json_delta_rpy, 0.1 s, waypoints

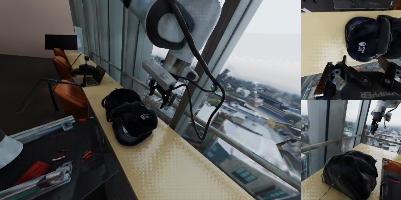R 585 -187 316, 1 24 -97, -3 97 24, 88. Camera 315 -433 522, 60 63 -49, 78 -58 21

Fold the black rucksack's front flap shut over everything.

{"arm": {"position": {"x": -12.4, "y": -5.5, "z": 9.2}, "rotation": {"roll": -1.8, "pitch": 1.6, "yaw": -1.2}}}
